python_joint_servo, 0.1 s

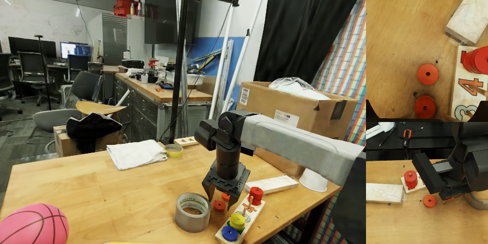R joints 10 132 133 -83 21 71, 459 54 29, 18 -33 -92, -89 -46 -1, 51. Camera 139 409 409, 80 -51 -32, -51 -85 10
arm.servo_j([0.166, 2.310, 2.317, -1.444, 0.368, 1.242])
arm.gripper.move(0.051)

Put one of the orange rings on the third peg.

arm.servo_j([0.168, 2.323, 2.303, -1.421, 0.396, 1.230])
